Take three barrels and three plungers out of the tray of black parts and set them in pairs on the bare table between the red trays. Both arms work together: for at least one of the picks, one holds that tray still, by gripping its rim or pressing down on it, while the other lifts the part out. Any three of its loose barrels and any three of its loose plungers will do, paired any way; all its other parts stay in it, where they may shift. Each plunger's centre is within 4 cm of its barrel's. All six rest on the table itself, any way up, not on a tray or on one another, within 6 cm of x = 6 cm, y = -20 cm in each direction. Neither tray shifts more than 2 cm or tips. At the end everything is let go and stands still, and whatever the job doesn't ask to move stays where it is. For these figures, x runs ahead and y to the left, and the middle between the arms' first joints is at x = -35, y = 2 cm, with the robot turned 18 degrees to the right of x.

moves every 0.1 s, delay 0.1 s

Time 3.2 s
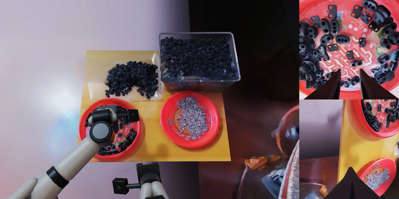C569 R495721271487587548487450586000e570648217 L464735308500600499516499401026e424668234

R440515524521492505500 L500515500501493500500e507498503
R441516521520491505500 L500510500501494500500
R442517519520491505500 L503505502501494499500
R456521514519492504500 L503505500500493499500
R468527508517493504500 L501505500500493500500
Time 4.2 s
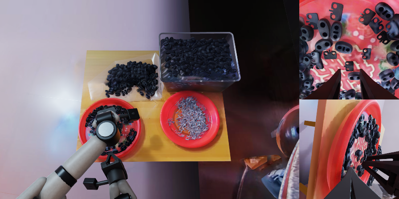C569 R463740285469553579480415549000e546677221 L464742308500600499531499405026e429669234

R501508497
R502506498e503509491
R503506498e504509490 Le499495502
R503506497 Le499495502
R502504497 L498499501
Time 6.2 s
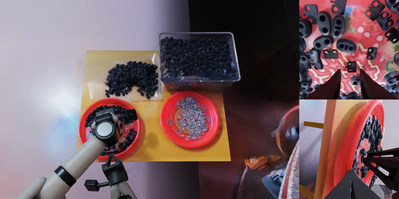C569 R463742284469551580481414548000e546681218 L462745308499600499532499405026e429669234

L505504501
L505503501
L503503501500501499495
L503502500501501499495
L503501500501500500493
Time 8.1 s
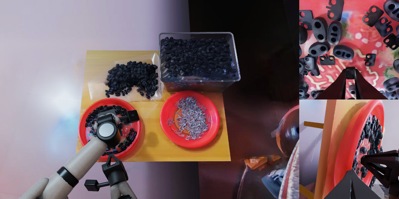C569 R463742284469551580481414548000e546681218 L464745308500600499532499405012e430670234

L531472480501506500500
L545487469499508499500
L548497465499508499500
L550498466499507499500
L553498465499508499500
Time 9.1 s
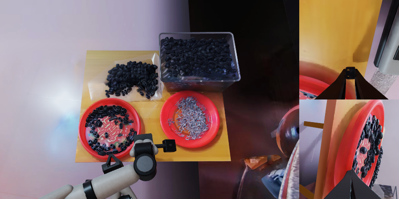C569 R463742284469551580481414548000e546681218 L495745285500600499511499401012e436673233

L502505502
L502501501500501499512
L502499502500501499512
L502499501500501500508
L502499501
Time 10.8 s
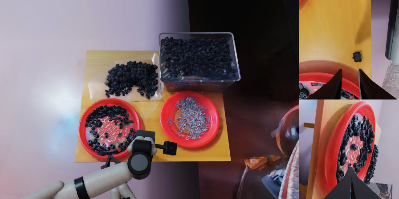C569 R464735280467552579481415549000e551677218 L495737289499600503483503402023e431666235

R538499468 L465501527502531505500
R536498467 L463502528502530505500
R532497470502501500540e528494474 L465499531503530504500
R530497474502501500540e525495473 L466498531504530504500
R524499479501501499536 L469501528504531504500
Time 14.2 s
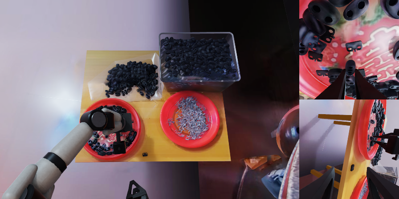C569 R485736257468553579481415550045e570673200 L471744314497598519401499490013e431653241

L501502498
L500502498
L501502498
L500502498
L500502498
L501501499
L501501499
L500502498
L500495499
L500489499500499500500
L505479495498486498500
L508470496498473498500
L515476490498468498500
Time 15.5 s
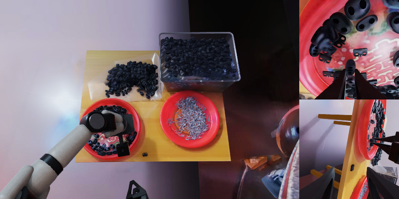C569 R485736257468553579481415550045e570673200 L474741310499599515403502477013e428654240

L519487484498468499500
L524495478497468498500
L525500475496469497500
L526499476496469497500
L529497477496469497500
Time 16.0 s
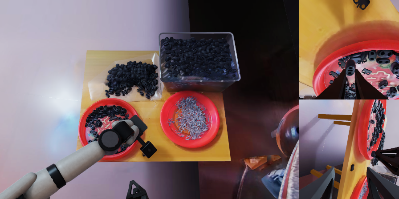C569 R485736257468553579481415550045e570673200 L484737301495599509432504426013e424658237

L531499479496469496500
L527503481496469495500
L517510487496472496500
L511513492496474497500
L506510498498485498500
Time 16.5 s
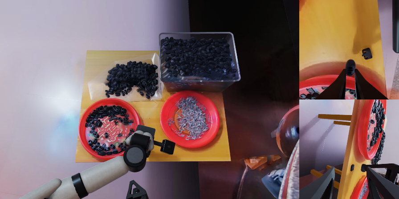C569 R485736257468553579481415550045e570673200 L495741292499600500480500402013e432666235

L503505501500496499500
L502502504
L501500505
L501498505501499500508
L500498504501499500508
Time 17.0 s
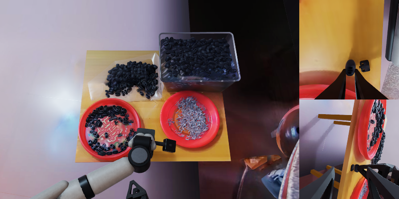C569 R485736257468553579481415550045e570673200 L496745290500600498488498401014e435669234

L499497504501500500506
L500495505
L500495506
L499496505
L499497503
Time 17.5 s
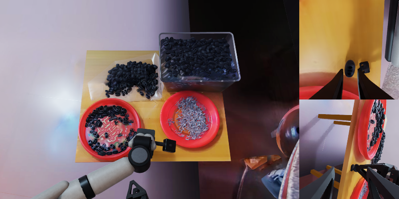C569 R485736257468553579481415550045e570673200 L496745290501600498489498401020e436670234

L500498502
L500499501
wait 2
L496486501500501500500
L492473502500503500500
L473475507500511500500
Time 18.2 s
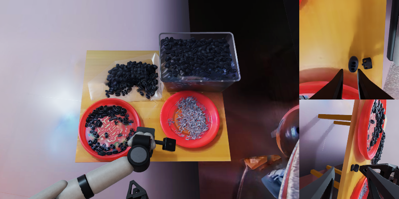C569 R485736257468553579481415550045e570673200 L495741292501600500487500401020e433668234

L455489509499518501500
L440502508498520502506
L438504509498519502506
L443501510498520501500
L446499512499521500500
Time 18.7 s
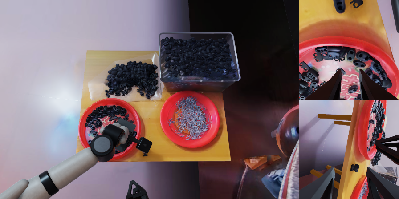C569 R485736257468553579481415550045e570673200 L474737297500600499454499411025e416660233

L446500512500520500500
L444503510499519501500
L455508508499520501500
L467512508500521500500
L483514503499521500500
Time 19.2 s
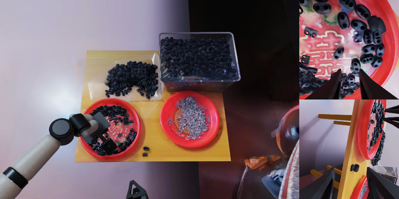C569 R485736257468553579481415550045e570673200 L450738303499600499423499436025e407654231

L497514500499521500500
L506507500500513499500
L506501501500504499500
L502499501
hold
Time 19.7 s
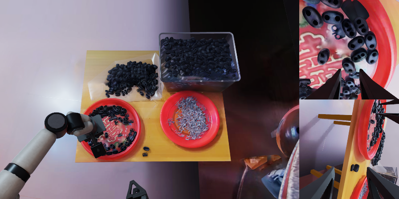C569 R485736257468553579481415550045e570673200 L447742303499600499410499455025e411655233

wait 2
L502504499500494499500
L503508498500488499500
L503507496499491500500
L500509493498497500500
L498509495
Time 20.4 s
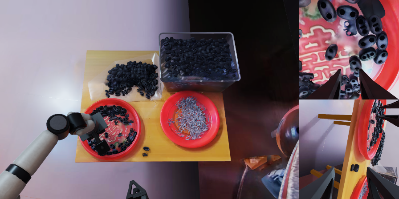C569 R485736257468553579481415550045e570673200 L448743305500600501415501447025e411656233

L499509497
L498508496499499500495
L500505497499500500495
L500503499500500500493
L500503499500500500493
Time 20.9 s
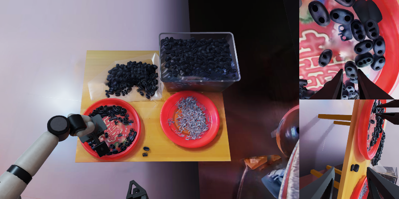C569 R485736257468553579481415550045e570673200 L447745304500600500416500446020e411657233

L501502499500500500493
L500502498499500500494
L501502498499500500495
L500502498500500500495
L500502498500500500506
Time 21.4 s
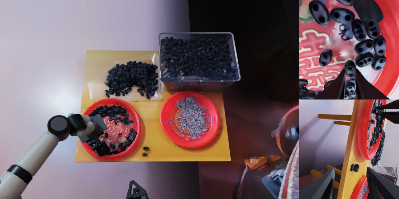C569 R485736257468553579481415550045e570673200 L448745304500600500416500446014e411657233

L499502499
hold
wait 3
L502487499500498500500
L504472499500497500500
L525472495500488500500
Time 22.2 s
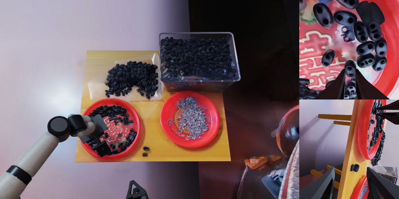C569 R485736257468553579481415550045e570673200 L449743303501600500416500445014e410657232

L542477496501479501500
L559488489499477500500
L563495486499478499500
L564498485499478499500
L564498484499478499500
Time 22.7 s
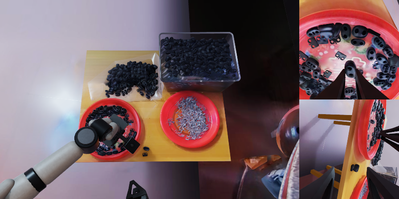C569 R485736257468553579481415550045e570673200 L471737300500600501444500417014e414658233

L565497487500478499500
L566496487500478499500
L555505488499478499500
L544514490499479499500
L524519494499488500500
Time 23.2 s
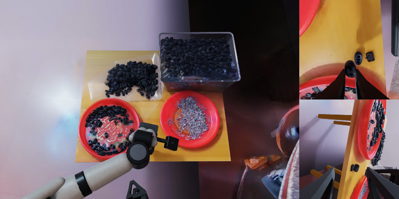C569 R485736257468553579481415550045e570673200 L499738293501600500482500402014e435666236

L511518497500497500500
L503510501
L500505502
L502499503500500500514
L502497504500500500509
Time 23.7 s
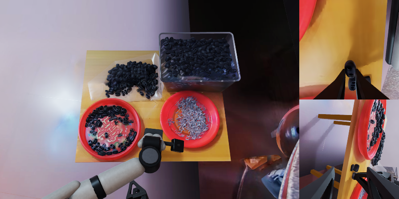C569 R485736257468553579481415550045e570673200 L503746291500600499489499401016e443670235

L501497503
L500497503
L500497503
L500497503
L500498502
L501498501
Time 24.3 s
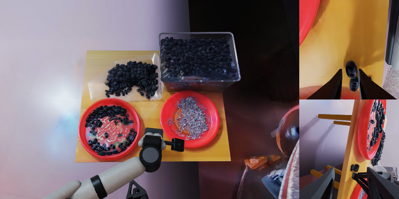C569 R485736257468553579481415550045e570673200 L503746291500600498489498401023e443670235

L501498501
L500498501
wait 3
L495485502501498500500
L490469503500496500500
L470473512500492500507
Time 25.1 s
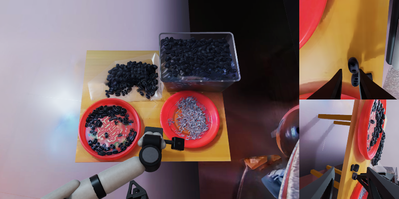C569 R485736257468553579481415550045e570673200 L502741292500600500491500400023e441669235

L451489517500488500507
L437502517498485501500
L435505516498486501500
L451507514499487499500
L461512511499487499500e488500498
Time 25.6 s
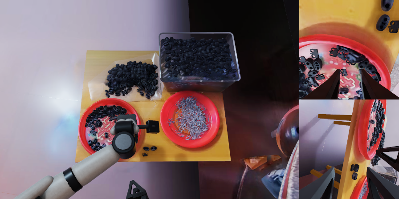C569 R485736257468553579481415550045e570673200 L478736302500600501510501401029e429666236

L478519502498487500500e500504499
L489520498498486500500
L500512498499492499500
L505505497
L502501499
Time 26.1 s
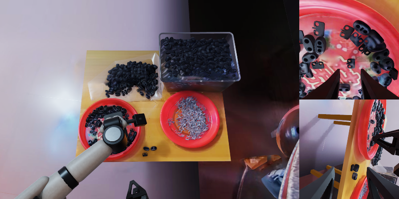C569 R485736257468553579481415550045e570673200 L471741304501600499528499404029e429667235

hold
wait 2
L499505498
L499509497
L500512497
L500512498
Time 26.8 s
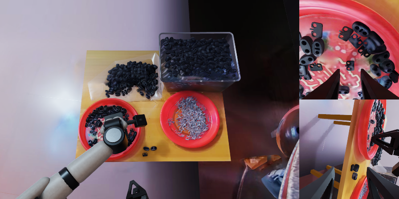C569 R485736257468553579481415550045e570673200 L470743304500600499528499404029e429668235

L501510500
L502508501
L501506501
L501504500
L501503500500500500495
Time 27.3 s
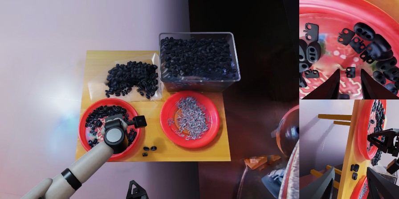C569 R485736257468553579481415550045e570673200 L470747304500600499528499404029e430670234

L501502500500500500495
L501501500500500499493
L500501499500500499493
L500501499500500500493
L501501499499501500493
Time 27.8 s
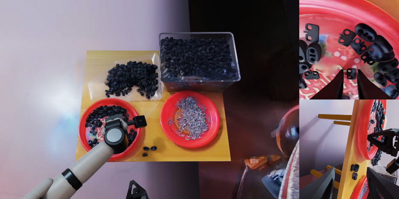C569 R485736257468553579481415550045e570673200 L470747304500600500529500404017e431670234

L500501499499500500494
L500501499500500500495
hold
hold
hold
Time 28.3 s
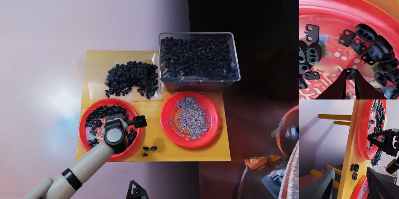C569 R485736257468553579481415550045e570673200 L470747304500600500528500404012e431670234

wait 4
L500487499
L501473499499501500500
L517469492500504500500
L532468488502506500500
L548482477500508499500
L553492474499507499500
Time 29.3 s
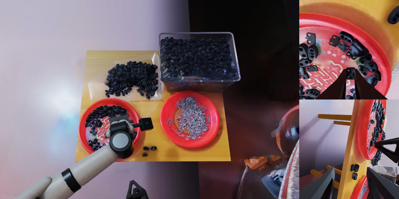C569 R485736257468553579481415550045e570673200 L478738299499600501524501403012e430667235

L555495474500507499500
L556495474500507499500
L542508481501507500500
L528522488501506500500
L511526495500504500500
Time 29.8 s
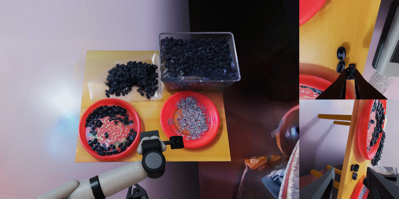C569 R485736257468553579481415550045e570673200 L503739286501600499512499401012e442668235

L503521498
L502509503
L502502505
L502499504502501500509
L501498504502501500509
